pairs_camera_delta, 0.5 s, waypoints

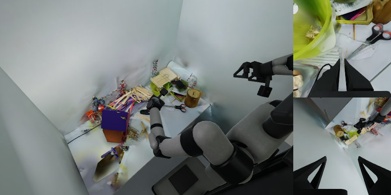R 444 -95 741, -35 16 92, -93 -14 -33, 89. L 99 43 1154, 40 11 91, 71 60 -38, 12. Camera 955, 1 -62 -78

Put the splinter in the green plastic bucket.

L: position x=+1 y=+11 z=+8 rotation rx=+0.2 ry=+0.0 rz=-0.1 grip=+1
